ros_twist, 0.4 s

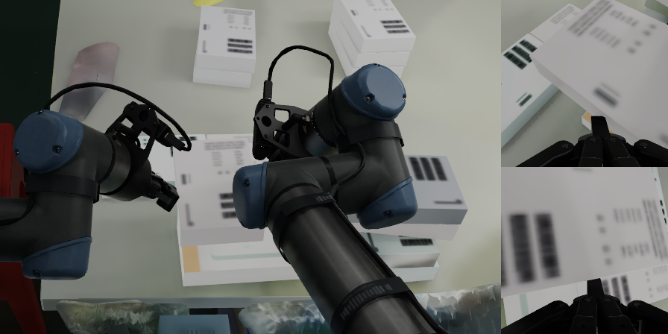R 767 -189 154, 36 32 -88, 93 -12 35, 0. L 756 -37 140, 45 -50 -74, -74 -68 0, 0. Camera 6 0 924, 71 -15 -69, -11 -99 11

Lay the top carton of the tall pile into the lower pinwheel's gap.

right_twist: {linear: {x: -0.002, y: 0.054, z: -0.025}, angular: {x: 0.00, y: 0.00, z: 0.00}}
right_gripper: {position: 0.000}
left_twist: {linear: {x: -0.002, y: 0.055, z: -0.025}, angular: {x: 0.00, y: 0.00, z: 0.00}}
left_gripper: {position: 0.000}
